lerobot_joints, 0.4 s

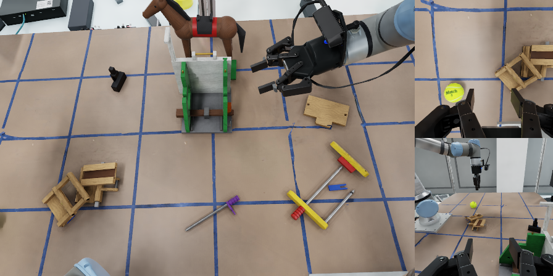R joints 78 -72 91 -55 -28 -145, 532 -114 298, -18 94 -28, 98 17 -4, 55. L joints -46 -76 -119 -75 89 43, 364 536 227, 0 -1 -100, 1 -100 1, 56. Camera 175 -20 791, 40 4 -91, -2 -100 -5
{"right_j1.pos": 77.6, "right_j2.pos": -72.3, "right_j3.pos": 90.9, "right_j4.pos": -55.2, "right_j5.pos": -28.0, "right_j6.pos": -144.7, "right_grip.pos": 63, "left_j1.pos": -46.1, "left_j2.pos": -75.8, "left_j3.pos": -118.7, "left_j4.pos": -75.0, "left_j5.pos": 89.3, "left_j6.pos": 43.3, "left_grip.pos": 64}

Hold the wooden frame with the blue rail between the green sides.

{"right_j1.pos": 90.8, "right_j2.pos": -63.3, "right_j3.pos": 81.0, "right_j4.pos": -67.0, "right_j5.pos": -35.1, "right_j6.pos": -131.4, "right_grip.pos": 64, "left_j1.pos": -46.1, "left_j2.pos": -75.8, "left_j3.pos": -118.8, "left_j4.pos": -75.0, "left_j5.pos": 89.3, "left_j6.pos": 43.3, "left_grip.pos": 64}
